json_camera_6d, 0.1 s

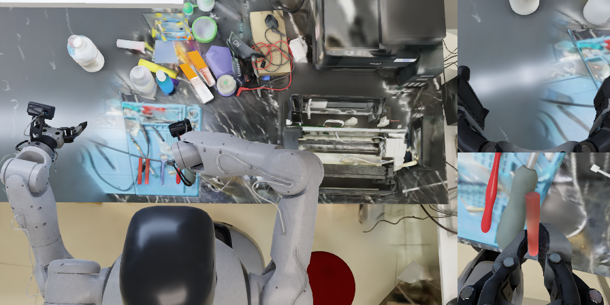R -104 24 1424, -3 11 99, 94 -34 6, 12. L -499 -106 1334, 16 -68 72, 98 20 -3, 121. Camera 1484, 0 -13 -99
{"right": {"position": [-0.104, 0.024, 1.424], "rotation": [-0.341, -0.936, 0.090, 0.939, -0.337, 0.063], "gripper": 0.012}, "left": {"position": [-0.499, -0.106, 1.334], "rotation": [0.122, -0.707, -0.696, 0.979, 0.202, -0.033], "gripper": 0.121}}

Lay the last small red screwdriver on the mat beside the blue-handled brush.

{"right": {"position": [-0.142, 0.038, 1.426], "rotation": [-0.265, -0.959, 0.104, 0.964, -0.259, 0.062], "gripper": 0.000}, "left": {"position": [-0.498, -0.106, 1.334], "rotation": [0.122, -0.707, -0.696, 0.979, 0.202, -0.034], "gripper": 0.121}}
